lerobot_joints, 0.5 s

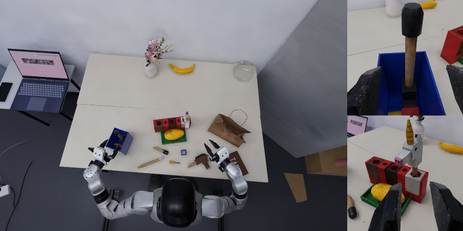R joints -12 -46 -39 -47 74 68 15, 271 -131 238, 76 63 -18, 64 -77 0, 26. L joints 17 50 57 -12 -42 40 -54, 245 339 192, 92 -30 -27, -30 -95 2, 61. Camera 66 27 1124, 35 2 -93, 8 -100 1
{"right_j1.pos": -11.6, "right_j2.pos": -45.8, "right_j3.pos": -38.9, "right_j4.pos": -47.4, "right_j5.pos": 74.0, "right_j6.pos": 67.9, "right_j7.pos": 14.9, "right_grip.pos": 30, "left_j1.pos": 16.6, "left_j2.pos": 50.2, "left_j3.pos": 57.4, "left_j4.pos": -11.5, "left_j5.pos": -42.4, "left_j6.pos": 39.8, "left_j7.pos": -53.7, "left_grip.pos": 71}

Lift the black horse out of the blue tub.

{"right_j1.pos": -11.6, "right_j2.pos": -45.8, "right_j3.pos": -38.9, "right_j4.pos": -47.4, "right_j5.pos": 74.0, "right_j6.pos": 67.9, "right_j7.pos": 14.9, "right_grip.pos": 31, "left_j1.pos": 5.1, "left_j2.pos": 48.2, "left_j3.pos": 44.3, "left_j4.pos": -12.4, "left_j5.pos": -40.1, "left_j6.pos": 41.0, "left_j7.pos": -40.0, "left_grip.pos": 58}
